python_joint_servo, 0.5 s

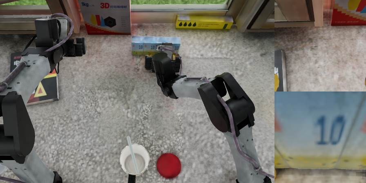R joints 32 139 83 26 31 14, 551 -66 15, 90 -4 -43, -3 -100 2, 94. L joints 0 107 79 -14 1 0, 520 310 144, 75 0 -66, 0 -100 0, 94. Camera -9 42 800, 44 0 -90, 0 -100 0
right.servo_j([0.557, 2.420, 1.457, 0.447, 0.539, 0.249])
right.gripper.move(0.094)
left.servo_j([0.001, 1.864, 1.373, -0.239, 0.012, -0.002])
left.gripper.move(0.094)

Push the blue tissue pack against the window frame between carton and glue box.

right.servo_j([0.525, 2.487, 1.600, 0.443, 0.486, 0.198])
